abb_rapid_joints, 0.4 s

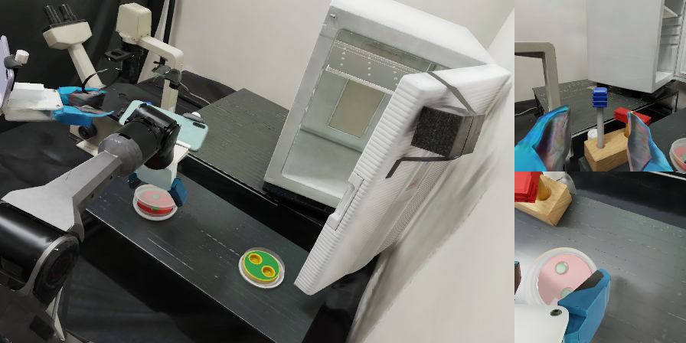R joints 9 71 -67 8 57 125, 345 -198 189, 54 14 -83, 25 -97 0, 92. L joints -31 70 -36 2 -32 138, 391 -6 295, 79 -61 3, -61 -79 -1, 45. Camera -268 -525 775, 81 18 -56, 39 -87 29
T_ROB_R: MoveAbsJ [9.2,70.9,-67.5,8.4,57.5,125.2], vmax, fine, tool0;
T_ROB_R: g_MoveTo 91.5;
T_ROB_L: MoveAbsJ [-30.6,70.5,-35.6,2.1,-31.7,138.1], vmax, fine, tool0;
T_ROB_L: g_MoveTo 44.7;

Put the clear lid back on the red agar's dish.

T_ROB_R: MoveAbsJ [9.6,70.6,-67.1,7.8,57.8,126.3], vmax, fine, tool0;
T_ROB_R: g_MoveTo 110.4;
T_ROB_L: g_MoveTo 45.2;
